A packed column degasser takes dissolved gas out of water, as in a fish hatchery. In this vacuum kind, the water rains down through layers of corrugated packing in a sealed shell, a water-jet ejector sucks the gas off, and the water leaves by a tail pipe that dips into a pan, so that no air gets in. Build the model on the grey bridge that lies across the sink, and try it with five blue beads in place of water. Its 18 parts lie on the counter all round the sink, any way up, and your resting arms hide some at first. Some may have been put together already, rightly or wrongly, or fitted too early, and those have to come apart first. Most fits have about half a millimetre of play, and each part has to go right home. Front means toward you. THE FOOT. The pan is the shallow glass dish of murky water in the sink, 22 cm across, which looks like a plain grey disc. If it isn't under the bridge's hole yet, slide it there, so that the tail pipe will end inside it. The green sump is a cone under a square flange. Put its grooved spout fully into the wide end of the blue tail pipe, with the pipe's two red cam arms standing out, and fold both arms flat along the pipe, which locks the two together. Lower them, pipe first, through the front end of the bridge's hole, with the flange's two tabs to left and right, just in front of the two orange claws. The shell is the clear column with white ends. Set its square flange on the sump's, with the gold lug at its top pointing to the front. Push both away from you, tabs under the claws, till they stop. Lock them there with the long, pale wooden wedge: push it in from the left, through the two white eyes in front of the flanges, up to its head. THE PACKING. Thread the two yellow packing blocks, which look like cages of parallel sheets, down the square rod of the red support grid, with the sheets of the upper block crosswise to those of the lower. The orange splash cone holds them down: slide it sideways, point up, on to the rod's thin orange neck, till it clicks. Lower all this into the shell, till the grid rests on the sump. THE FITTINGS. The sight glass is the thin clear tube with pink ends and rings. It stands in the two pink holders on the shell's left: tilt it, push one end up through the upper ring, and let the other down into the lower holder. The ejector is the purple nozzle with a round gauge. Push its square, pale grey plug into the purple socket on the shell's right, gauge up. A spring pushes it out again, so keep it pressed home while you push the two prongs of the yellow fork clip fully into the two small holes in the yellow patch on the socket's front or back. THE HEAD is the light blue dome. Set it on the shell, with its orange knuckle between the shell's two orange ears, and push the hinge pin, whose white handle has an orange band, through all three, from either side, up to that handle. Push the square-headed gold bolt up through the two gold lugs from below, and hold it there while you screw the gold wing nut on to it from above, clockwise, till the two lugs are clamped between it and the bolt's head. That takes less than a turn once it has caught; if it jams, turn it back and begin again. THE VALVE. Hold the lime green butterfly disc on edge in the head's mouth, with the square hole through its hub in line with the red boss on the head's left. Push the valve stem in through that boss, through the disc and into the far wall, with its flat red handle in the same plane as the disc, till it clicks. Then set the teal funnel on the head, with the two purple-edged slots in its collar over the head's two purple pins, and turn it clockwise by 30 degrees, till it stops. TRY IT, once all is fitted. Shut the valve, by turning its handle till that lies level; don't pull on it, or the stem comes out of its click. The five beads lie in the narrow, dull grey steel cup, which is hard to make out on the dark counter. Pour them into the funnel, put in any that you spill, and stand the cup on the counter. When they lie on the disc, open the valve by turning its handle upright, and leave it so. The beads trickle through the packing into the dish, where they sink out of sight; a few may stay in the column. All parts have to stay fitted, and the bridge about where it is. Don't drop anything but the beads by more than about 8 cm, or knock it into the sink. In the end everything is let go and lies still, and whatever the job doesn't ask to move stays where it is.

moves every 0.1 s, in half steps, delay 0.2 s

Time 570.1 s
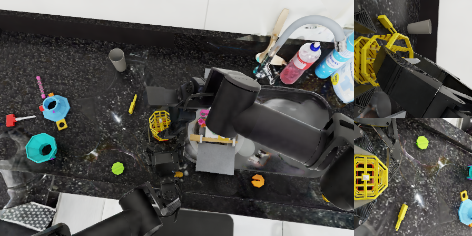C572 R486696312451587495487499599071e582621264 L488709317487528595599499513086e432651220

R498516496
R498516496
R498516496
R498514496
R498512496e498496504
